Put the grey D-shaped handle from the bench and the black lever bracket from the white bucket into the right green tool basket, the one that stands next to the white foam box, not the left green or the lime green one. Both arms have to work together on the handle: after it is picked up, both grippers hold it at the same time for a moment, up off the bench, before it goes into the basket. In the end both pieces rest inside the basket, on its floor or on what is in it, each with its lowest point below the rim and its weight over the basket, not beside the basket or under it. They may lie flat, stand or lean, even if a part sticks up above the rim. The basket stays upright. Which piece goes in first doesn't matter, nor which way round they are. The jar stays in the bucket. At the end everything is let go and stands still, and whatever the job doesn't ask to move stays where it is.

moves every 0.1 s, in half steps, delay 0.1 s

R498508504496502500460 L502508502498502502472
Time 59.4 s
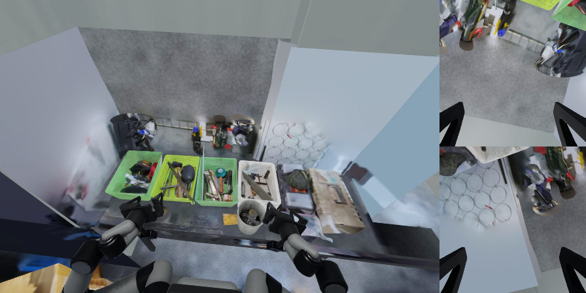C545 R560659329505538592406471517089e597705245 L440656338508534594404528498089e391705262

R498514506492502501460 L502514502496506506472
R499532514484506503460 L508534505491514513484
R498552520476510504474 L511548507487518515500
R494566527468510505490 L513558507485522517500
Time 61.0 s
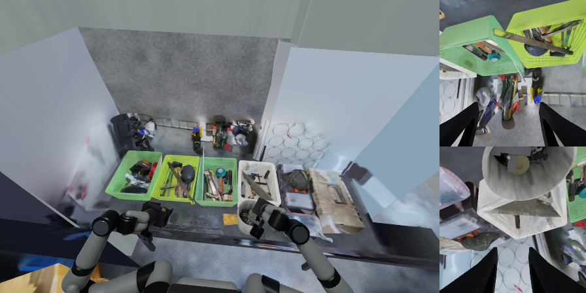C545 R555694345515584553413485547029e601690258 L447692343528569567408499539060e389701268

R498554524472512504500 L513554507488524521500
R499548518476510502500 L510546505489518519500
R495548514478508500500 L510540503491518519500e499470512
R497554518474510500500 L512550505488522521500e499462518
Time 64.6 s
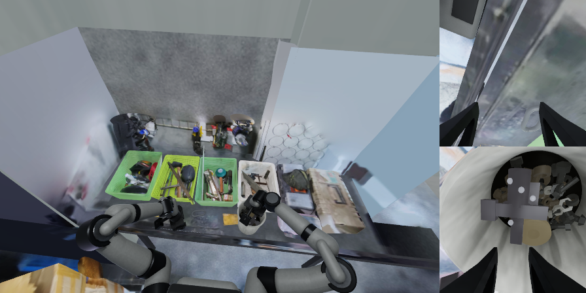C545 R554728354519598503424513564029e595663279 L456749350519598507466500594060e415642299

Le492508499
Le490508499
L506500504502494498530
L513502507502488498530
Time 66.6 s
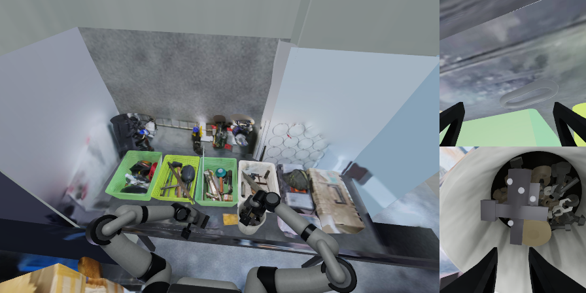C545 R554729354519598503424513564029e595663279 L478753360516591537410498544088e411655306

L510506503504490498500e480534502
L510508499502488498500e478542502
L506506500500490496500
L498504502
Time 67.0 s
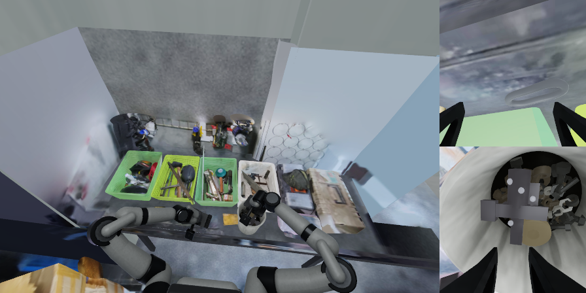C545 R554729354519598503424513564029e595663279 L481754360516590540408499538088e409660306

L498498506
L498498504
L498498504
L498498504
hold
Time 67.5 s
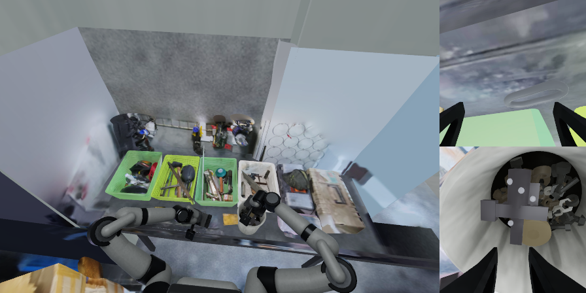C545 R554729354519598503424513564029e595663279 L481754360515590540407499537088e409660307

hold
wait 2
R500504502 L500502502
R500508502 L500506502
R502514500 L500508504
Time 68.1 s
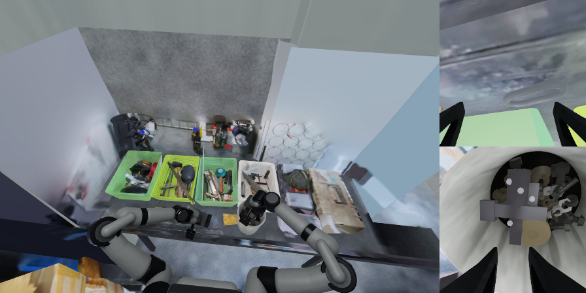C545 R554729354519598503424513564029e595663279 L481754361515590540407500536088e408661307

R504514500 L502510504e488530503
R502518500e494490506 L502510504e486536501
R502518500e493486507 L500516498
R502512502500498498500 L498516498
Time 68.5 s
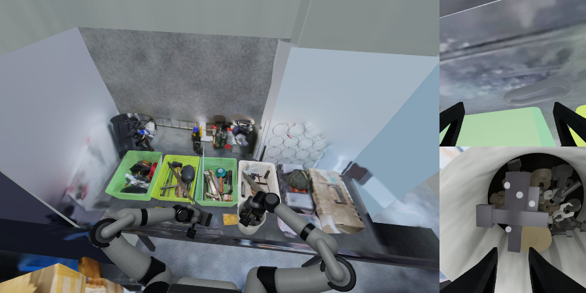C545 R554732354518598502424513564029e594663280 L482755362516590541407500536088e407665307

R500506506 L498510502
R502510504 L500510502e494522502
R502512502 L502514500e494524502
R502514500 L500516496
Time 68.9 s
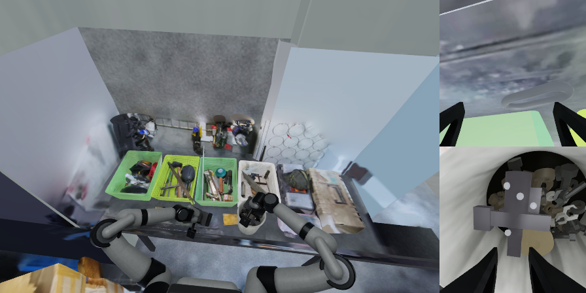C545 R554733354519598503424513563029e594661280 L482757363516590542407500536088e407668308

R500516500 L498514498
R500516500 L500512502
R500518500 L500512502
R500516500 L502514498
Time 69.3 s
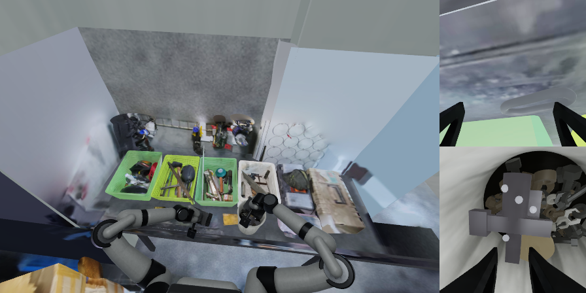C545 R554736355519598503424513563029e594662281 L482759364516590541407500536088e406670308

R502516500 L502514498
R502510500 L502514498
R500506500 L502512498
R500504500 L502514496
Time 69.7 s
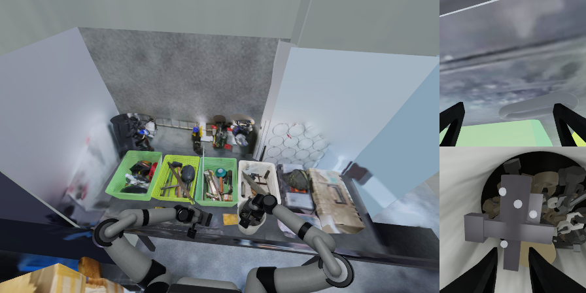C545 R554737355519598503423513563029e594663281 L481760365515590541407499536088e407671309

R500504498 L504516494
R500504498 L503514492
R500500500 L500500500500500500500
R500500500
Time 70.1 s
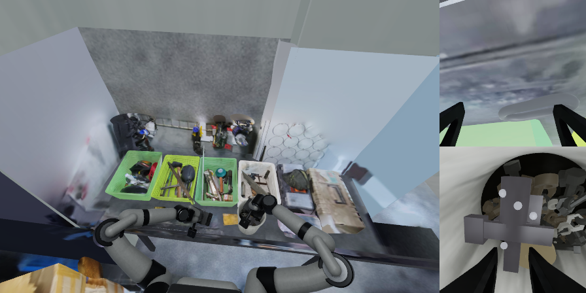C545 R554738354519598503424513563029e594662281 L482760365515589543406499535088e407671309

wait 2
L497502490496502500488
L495500482492504499488
R500502500500500500470 L492500479492504501481
R500502498500500500470 L494502476492502501489
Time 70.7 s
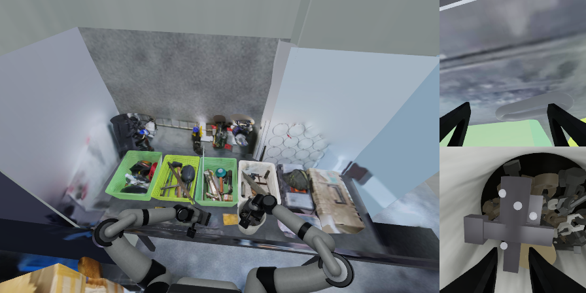C545 R554738354519598503424513563023e594663281 L481760365515590541407500536073e407671309

R500500500500500500484 L496504474490502503483
R500500500500500500486 L496506474490500503489
R500500500500500500486 L496506474490502503483
R500500500500500500486 L496506474490502505489
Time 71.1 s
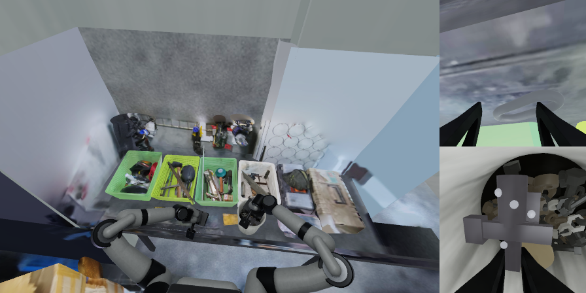C545 R554738354519598503424513563015e594663281 L480760362515592537407501536051e406670308

L496506476490502505482
L498504478492502505488e496508498
L498506480492502505483e498508498
L501506484492502503489
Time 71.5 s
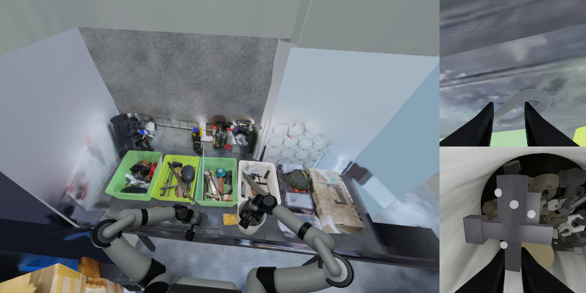C545 R554738354519598503424513563015e594663281 L480760359513594533407500536028e407669308

L497504490492500503474
L499504490492500503480
L499506490494502502491
L499506492496502502491
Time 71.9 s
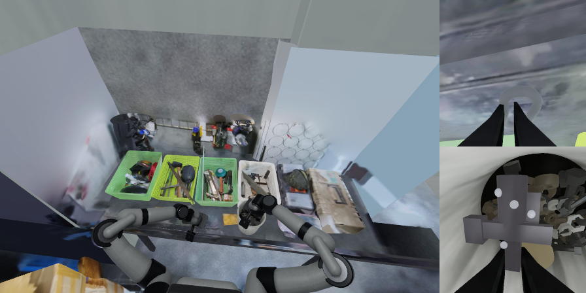C545 R554738354519598503424513563015e594663281 L480760358513595529407501536009e407669308

L499504492498502502491
L499504492
L499504492
L500504494
L500504494
L500504494
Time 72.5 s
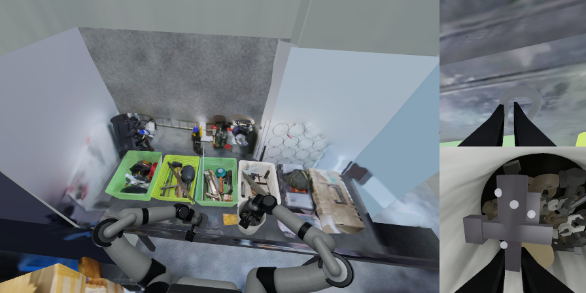C545 R554738354519598503424513563015e594663281 L480760357512595529407501536009e407669308

L500504496
L500502496
L500502496
L500502496
L500502496
hold
R500488500 L500492496
R500476500 L500480494
R500444500 L500454496504504498491
R500416502 L500430504508506495492
R501390508 L503408518515512489492e460510455
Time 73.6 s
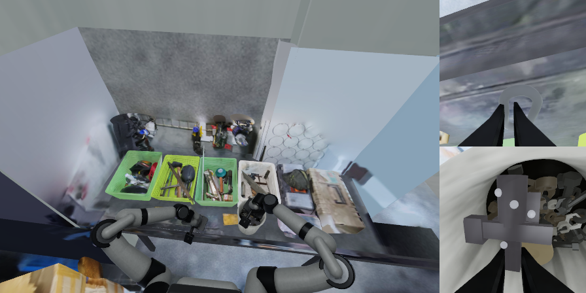C545 R554733353519598500424514563015e594661280 L479757353511596526408500539009e406668306

R499382508 L507402517519520484492e454528452
R484396521508502503490 L502412520521522482492
R470414532511508509490e464436501 L504416522520524480492
R457450544511512511490e455436514 L508422519523522482492
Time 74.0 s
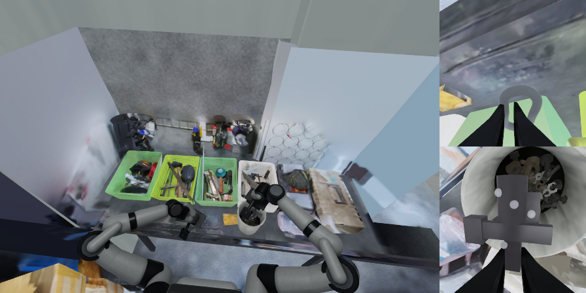C545 R552714356516599503425510565015e591655278 L480742354523592532416503554009e399671299

R452470554515514513490 L505432518521520484492e478538470
R455486546513512513490 L505448512515516487492e482540477
R453498544509512513490 L501460514515512487492
R448500550511514517490 L499464514517514489492
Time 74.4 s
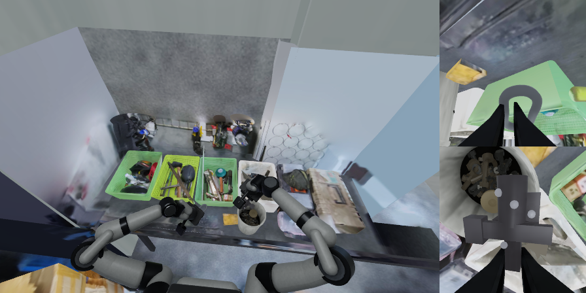C545 R544709365508599510431498572015e584647282 L481731355535586538425502566008e395676293

R446498554513514517490 L503458512519516486492
R450506550511514517490 L505460508517516489492
R448514552509516517490 L503464508517516489492
R448516550509514515490 L503462508519516488492
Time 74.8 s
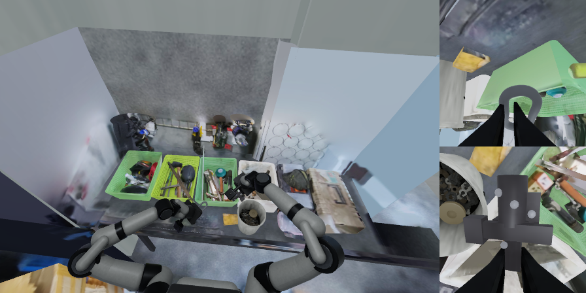C545 R533710376497598517440484579015e579646289 L482726356545579541434499575008e393680290

R450522550509514515490 L503464510519514488492
R448524548509514517490 L505462510521514488492
R448528548509512517490 L505462508523514488492
R468518529505506510490e496530526 L502470506515508491492
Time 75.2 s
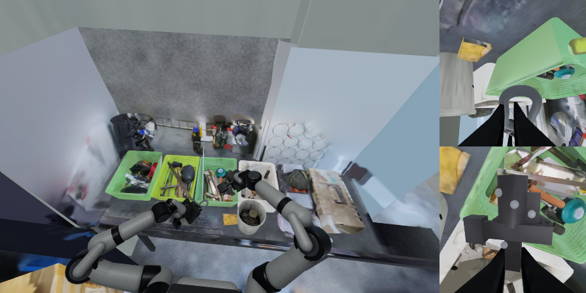C545 R524715386487596524451473583015e574649296 L482721356553572544443492581008e392683286

R468518531505508512490e498536526 L502472506513508491492
R463524541507512515490 L505466508519512488492
R458532548509514517490 L503462508523514488492
R455546536505510514490 L500466506523514490492
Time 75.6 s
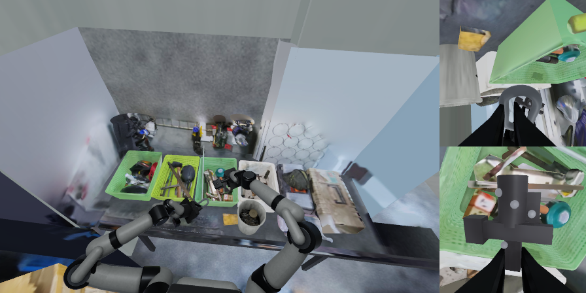C545 R517720393480594529460465585015e572655303 L483718357560565547449486585008e390686283

R463552533505508512490e489550535 L502464506521514490492
R474542524505506510490e496546524 L502470506517510491492
R485552511502502506490 L500476506513506493492
R495552510 L498480502510504495492
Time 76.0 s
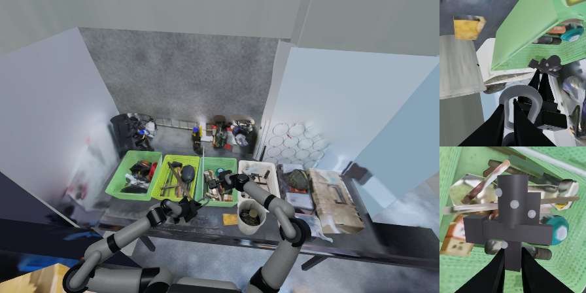C545 R510730398474591532467461586015e570663309 L483715358566557549455479587008e389690281

R497548510 L500480502508504495492
R500530506 L500482504506502496492
R498522504 L498484504506502496492
R501518508 L498484502506502496492
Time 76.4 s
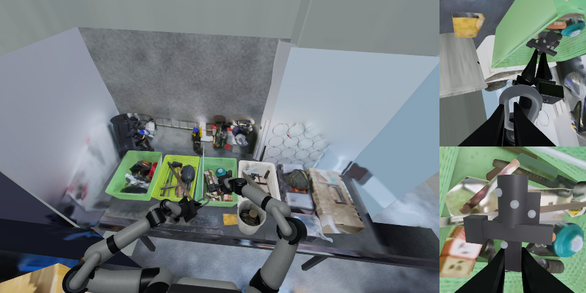C545 R509739398474591532468461586015e569667311 L483714357567556549456477587008e389690280

R500520506 L498486502
R500522504 L498486502
R498514504 L500490502
R498508506 L500492502
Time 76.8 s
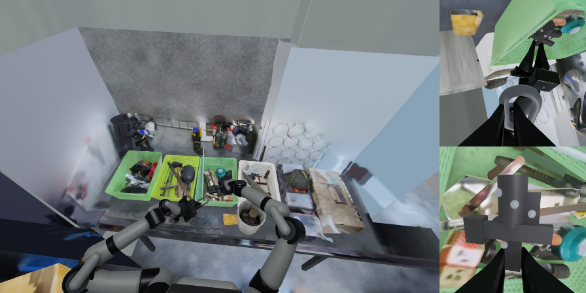C545 R509744398474591532468460586015e569669312 L483713358568554549456477587008e389691279

R500508506 L500494502
R502510506 L498496502
R502510506
R500506506
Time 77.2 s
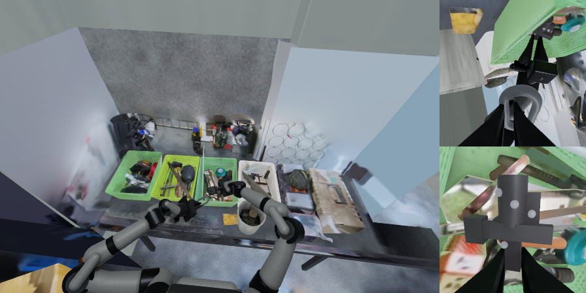C545 R509747398474591532468460586015e569671313 L483712358569554549456476587008e389691279

R498498506
R498494506
R501492508
R501492508
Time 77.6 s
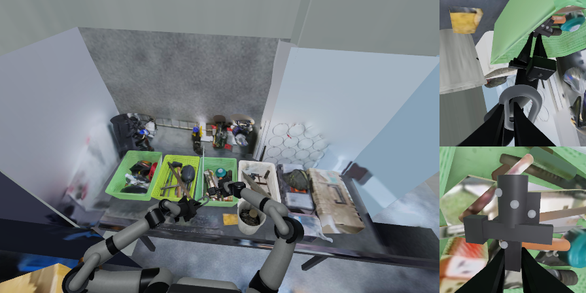C545 R509748398474591532468460586015e568671313 L483712358569554549456476587008e389691279

R500494506
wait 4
R500502500
R500508500
R500512498
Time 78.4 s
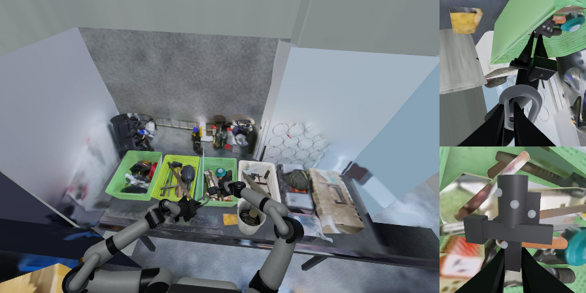C545 R509747399474591534468459586015e568671313 L483712358569554549456476587008e389691279

R498514498
R498518498
R500522496
R500500500500500500490
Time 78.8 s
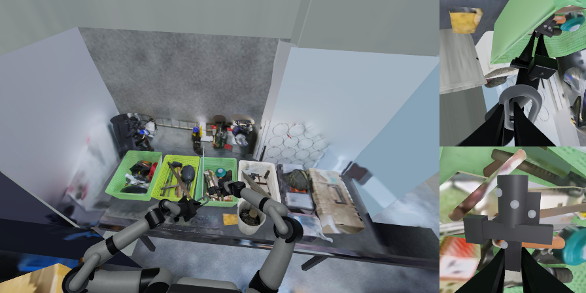C545 R509748400474590535468458585015e568672313 L483712358569554549456476587008e389691279

R500500500
hold
hold
R500502498500500500522
